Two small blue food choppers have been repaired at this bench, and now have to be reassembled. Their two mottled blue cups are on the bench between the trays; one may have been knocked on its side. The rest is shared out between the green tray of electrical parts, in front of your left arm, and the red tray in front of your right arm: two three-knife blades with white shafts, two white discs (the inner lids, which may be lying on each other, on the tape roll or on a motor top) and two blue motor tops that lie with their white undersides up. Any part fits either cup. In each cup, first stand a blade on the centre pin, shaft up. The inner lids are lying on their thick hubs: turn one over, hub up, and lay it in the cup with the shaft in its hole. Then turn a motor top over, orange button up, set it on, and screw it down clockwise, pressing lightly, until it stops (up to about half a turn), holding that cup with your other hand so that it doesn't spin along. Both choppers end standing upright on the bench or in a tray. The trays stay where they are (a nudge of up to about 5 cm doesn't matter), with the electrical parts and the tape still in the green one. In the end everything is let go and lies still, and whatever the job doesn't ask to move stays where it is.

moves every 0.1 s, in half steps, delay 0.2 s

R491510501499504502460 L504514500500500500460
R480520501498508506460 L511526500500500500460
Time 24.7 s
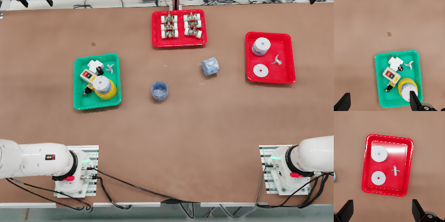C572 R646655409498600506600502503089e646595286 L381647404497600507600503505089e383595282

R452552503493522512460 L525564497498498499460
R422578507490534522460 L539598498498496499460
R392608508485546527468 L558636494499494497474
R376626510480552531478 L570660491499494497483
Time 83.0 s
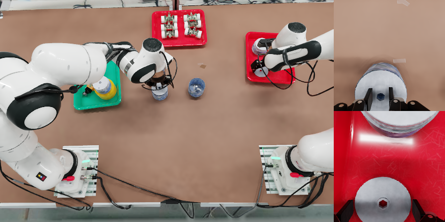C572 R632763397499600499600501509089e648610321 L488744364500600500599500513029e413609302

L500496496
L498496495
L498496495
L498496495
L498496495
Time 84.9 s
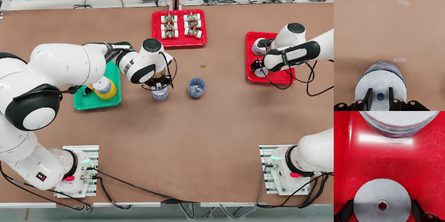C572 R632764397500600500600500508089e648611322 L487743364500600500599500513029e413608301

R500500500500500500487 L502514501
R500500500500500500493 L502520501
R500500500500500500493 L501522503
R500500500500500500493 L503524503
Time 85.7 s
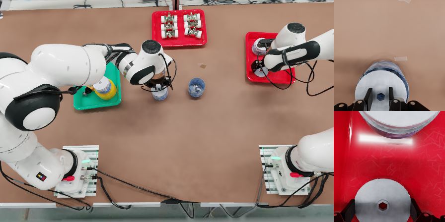C572 R632764398500600500600500508083e648611322 L487744363500600500599500513029e413608301

L505516508
L505516508
L505516508
L505516508
L505516508
L504516506
L504516506
L504516506
L504516506
L504510506
L504506506
L504500506
L504494506
L505494504
L505492504
L505490504
L503488503
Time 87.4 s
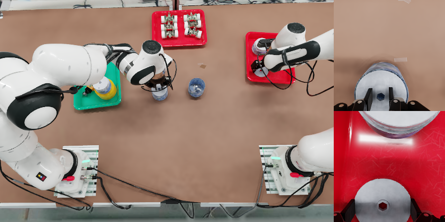C572 R632764398500600500600500508082e648611322 L487745363500600500599500513029e413609302

L503490503
L503490503
L500494500
L498500499
L497504497
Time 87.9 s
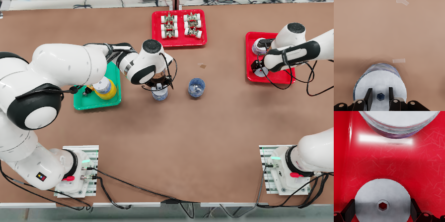C572 R632764398500600500600500508082e648611322 L488744364501600501599499513029e413609302

L497506497
L497508497
L497510497
L497514497
L497514497
L496512499
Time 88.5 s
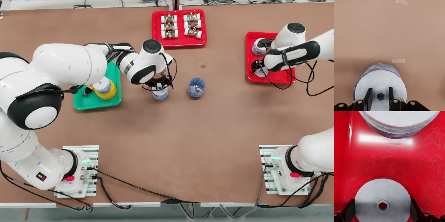C572 R632764398500600500600500508082e648611322 L488745364501600501599499513029e413609302

L498508499
L500506500
hold
hold
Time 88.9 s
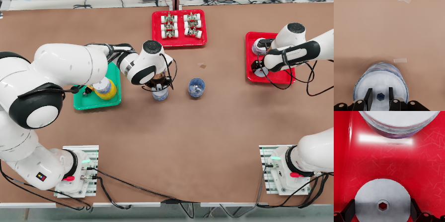C572 R632764398500600500600500508082e648611322 L487746364500600500599500513029e414610302

hold
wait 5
R500486500 L501504503
R500472500 L500510500
R500434500 L500516500
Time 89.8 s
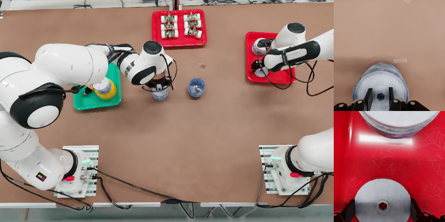C572 R632764398500600500600500508082e647611321 L488746364500600500599500513029e414610303

R500398496 L500518500
R495368490 L500514500
R491348484499500504490 L500508500
R464362476499498515490 L500504500500500500514
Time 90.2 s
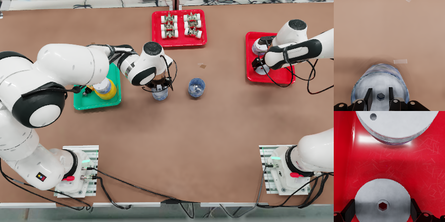C572 R632756400501600500600499507082e647608317 L488749364500600500599500513029e414610303

R441384469499498525490 L498504499500500500512
R400412459499496540490 L498498499500500500512
R369434452497496552490 L498492499
R347444447499494559490 L500460500
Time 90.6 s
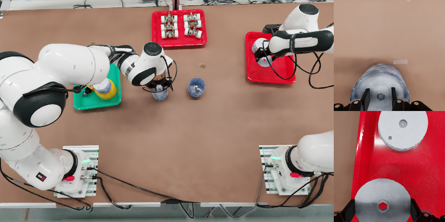C572 R624738400491600501599509506082e645602307 L488749364500600500599500513041e415611304

R338444448499494564490 L500430500
R334440451501494565490 L501406503499500485500
R334436453501496565490 L502390501498500471500
R335434456503496565490 L504390501496502443500
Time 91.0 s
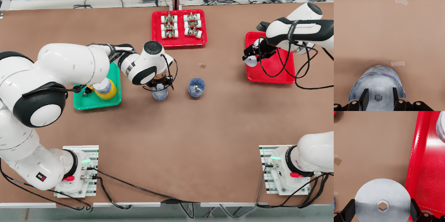C572 R598731395459591499591541506082e643600303 L489745366502600502599498514040e413609302

R389448466504496546490 L492418499496502449500
R387448470504498546490 L485436501499502442500
R429460479502498533490 L482454497501502453500
R402454477504498545490 L494452498502504445500
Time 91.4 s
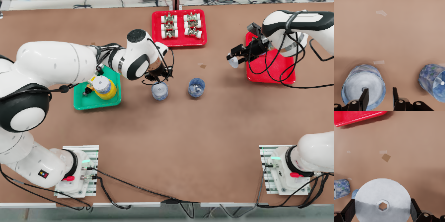C572 R576725391436577499577564506082e641600302 L493732369528596500595473515040e406605299

R428466485504498534490 L496452499505502448500
R397460484504498545490 L499444504504502439500
R424470490504500534490 L498444506506500445500
R393460489504500545490 L501434509506502434500
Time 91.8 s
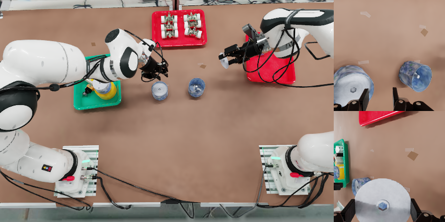C572 R563720387424565498565576506082e640600303 L495727371554584499583446515040e401603299

R420468497503500536490 L503440503504502444500
R389456494505500547490 L511424511505504425500
R364448493504500555490 L518412520505502408500
R335440488505500566490 L523402528506500391500
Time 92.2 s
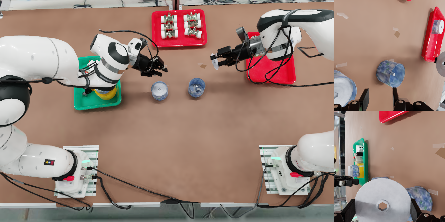C572 R550716384414551498551586505082e640602306 L496720374577563500562423515040e395603302

R325442488504502568490 L519412535505498397500
R324444490503502570490 L517426539505496408500
R351454498505504560490 L516446536506494434500
R379460507504506551490e483566583 L518456532506492455500
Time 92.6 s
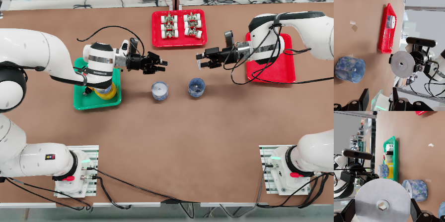C572 R526708379403523497522597505082e639607315 L498708376598519498519403515040e389607310

R423470516505506536490e487546555 L515462527507492475500
R454474519506506524490 L512462520508494484500
R479478520506508513490 L508462514509494488500
R490478520507508509490 L505464510508494490500
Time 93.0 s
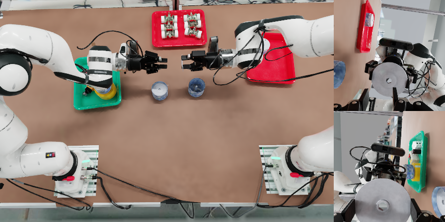C572 R511705378400503495503600504082e637614325 L500707379600504498505401516040e386613318

R494480515506508507490 L503468508508494490500
R496482511507506505490 L502474505505494493500
R496482511507506505490 L499482504504496495500
R496482511507506505490 L496488500
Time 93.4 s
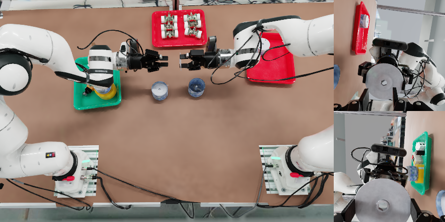C572 R511705379400502496502600504082e637616327 L501704380600501500501401513040e386613318

R497486507505506504490 L493494497
R499490504504504501490 L493498495
R500494500 L496500494
R503496499 L498502493
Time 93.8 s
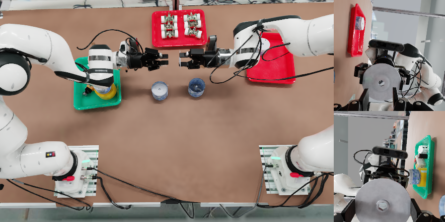C572 R510703380400500499500600506082e637616327 L500702381600499501499401512040e385613318

R503496497 L498500493
R503498497 L500500496
R503498497
R504500495
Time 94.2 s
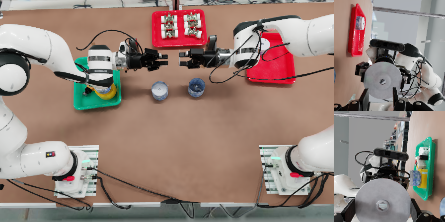C572 R510702381400500499500600507082e637616327 L500703380600500501499401512040e385613318

R502502494
R502504494
R502504494
R503504497
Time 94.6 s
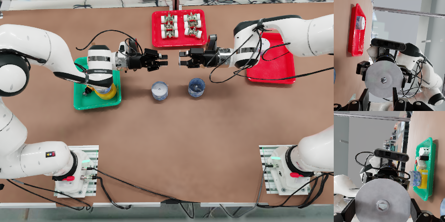C572 R510702381400500499500600507082e636615326 L500702380600500501500401512040e385612317

hold
hold
hold
hold
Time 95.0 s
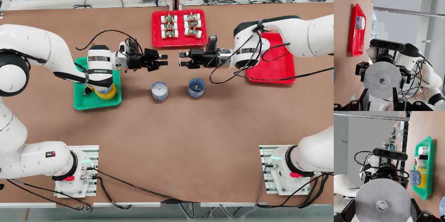C572 R510703380400500499500600507082e636615326 L500702380600500501500401512040e386612317

hold
L515502501
L529502503
L546502503
L559502503
L561506508
L560510512
L552512516
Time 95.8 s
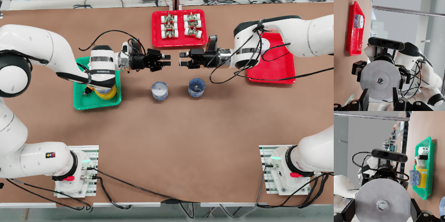C572 R510703380400500499500600507082e636615326 L506701378600499501499401512040e388612317

L547516518
L538516519
L533516519
L525516518
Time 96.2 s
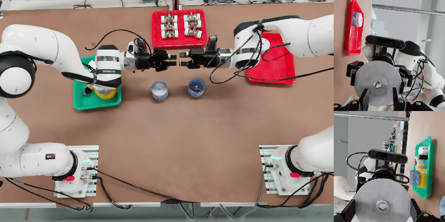C572 R510703380400500499500600507082e636615326 L511701378600500501500401512040e390613318

L520514516
L516514515
L514514514
L514514514
